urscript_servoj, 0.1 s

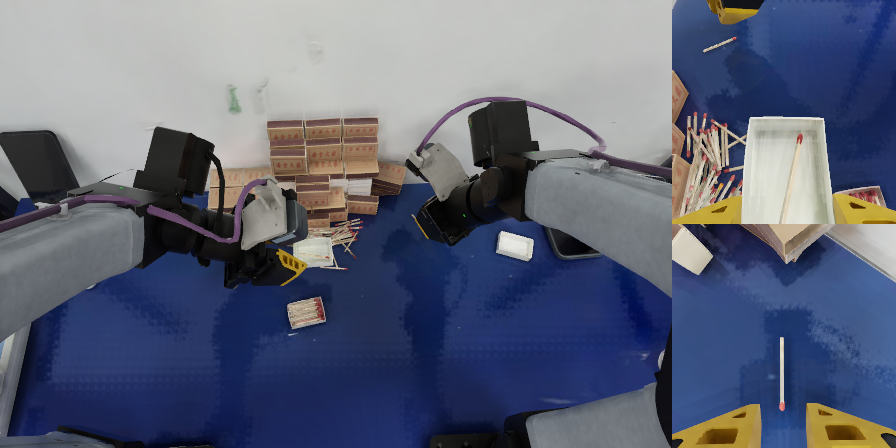R joints 3 93 49 -26 -13 -30, 331 -174 43, 33 24 -91, 59 -81 -1, 15. L joints -15 88 44 -22 51 60, 256 30 96, 4 -82 -58, -100 -6 1, 31. Camera 30 -2 604, 46 -4 -89, -4 -100 2
servoj([0.0584, 1.6180, 0.8601, -0.4539, -0.2290, -0.5255]) # right
rq_move(213) # right
servoj([-0.2554, 1.5391, 0.7642, -0.3907, 0.8974, 1.0512]) # left
rq_move(170) # left

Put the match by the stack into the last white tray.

servoj([0.0776, 1.6783, 0.8473, -0.3788, -0.2155, -0.4992]) # right
rq_move(210) # right
rq_move(189) # left
